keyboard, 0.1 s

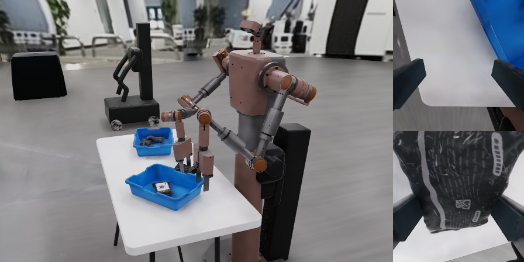R -56 843 1716, 13 99 -11, 44 4 90, 66. L 25 733 1351, -3 100 -1, -35 0 94, 78. Camera 868, 0 34 94, 100 0 0

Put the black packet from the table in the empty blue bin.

R> a7 r7 w10 x41 L> x1
